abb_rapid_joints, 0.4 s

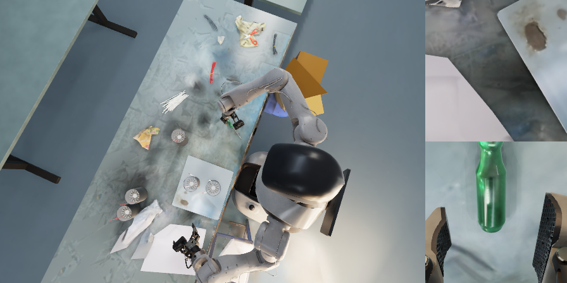R joints 10 -44 -42 -84 -114 -47 -30, 376 -286 57, -14 10 -98, 55 83 0, 56. L joints 103 -68 -136 -114 34 -49 -65, 352 446 243, 75 -30 -59, -39 -92 -3, 121. Camera 319 90 1424, 7 -14 -99, -92 -39 -1
T_ROB_R: MoveAbsJ [9.9,-43.5,-41.9,-84.3,-113.5,-46.6,-29.7], vmax, fine, tool0;
T_ROB_R: g_MoveTo 56.2;
T_ROB_L: MoveAbsJ [102.8,-68.3,-135.8,-113.7,33.9,-49.1,-65.4], vmax, fine, tool0;
T_ROB_L: g_MoveTo 120.6;

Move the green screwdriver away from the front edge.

T_ROB_R: MoveAbsJ [10.3,-46.0,-45.8,-82.2,-109.9,-43.9,-28.5], vmax, fine, tool0;
T_ROB_R: g_MoveTo 56.1;
